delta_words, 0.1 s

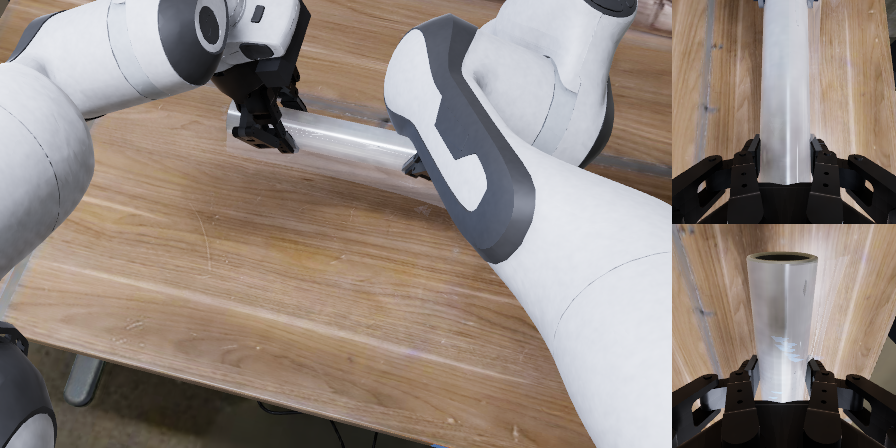R 97 781 446, -33 94 8, -25 0 -97, 38. L -53 792 484, 39 91 -10, -23 -1 -97, 38. Camera 1042, 0 91 41, 100 0 0

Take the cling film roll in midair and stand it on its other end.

R tipaway 0 close 30 L up 1 tipaway 0 close 38
